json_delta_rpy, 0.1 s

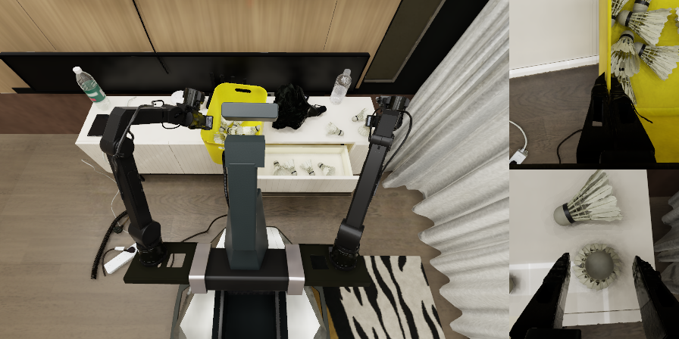R 539 -553 85, 70 -5 -71, -7 -100 0, 53. L 431 183 180, 56 -13 -82, -14 -99 5, 3. Camera -198 -29 950, 48 1 -88, 2 -100 0

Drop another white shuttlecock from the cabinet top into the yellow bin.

{"right": {"position": {"x": 0.1, "y": 0.5, "z": -2.8}, "grip": 0.53}, "left": {"grip": 0.00}}
